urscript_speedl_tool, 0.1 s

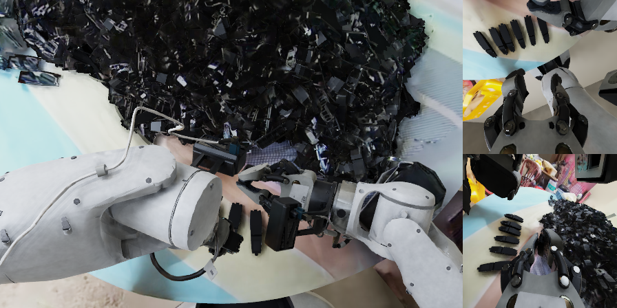R 17 715 140, -94 20 28, 16 -48 86, 11. L -22 683 45, 19 98 -9, 92 -21 -34, 46. Camera 863, 0 97 25, 100 0 0

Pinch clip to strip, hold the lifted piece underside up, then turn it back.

speedl(in_tool([0.010, -0.004, -0.003, 0.01, 0.02, -2.01]), a=5) # right
rq_move(255) # right
speedl(in_tool([0.010, -0.006, 0.001, 0.03, 0.03, 0.00]), a=5) # left
rq_move(158) # left
